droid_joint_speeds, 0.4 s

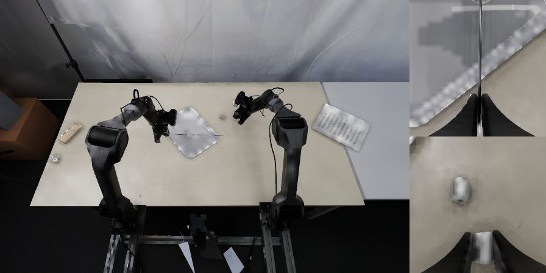R joints 1 136 -95 46 50 -94, 492 -167 37, 22 53 -82, 92 -38 0, 18. L joints -10 114 -75 -21 55 92, 360 168 67, 0 -26 -97, -100 3 0, 2. Camera -162 -14 930, 51 1 -86, 1 -100 0

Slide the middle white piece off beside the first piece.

[0.00, 0.07, 0.00, 0.05, -0.05, -0.07, 0.87, 0.00, 0.00, 0.00, 0.00, 0.00, 0.00, 1.00]
